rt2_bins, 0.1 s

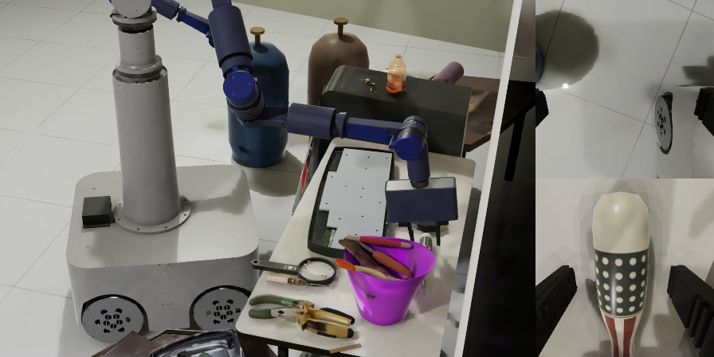R 604 -789 31, 17 -5 -98, 94 -30 18, 50. L 323 411 -199, 31 -2 -95, -2 -100 1, 82. Base. Head -56 50. Camera 76 -2188 1105, 10 84 -53, 99 -12 0

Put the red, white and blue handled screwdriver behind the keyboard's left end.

0 128 128 127 128 128 128 226 128 128 128 128 128 128 0 128 128 128 128 128
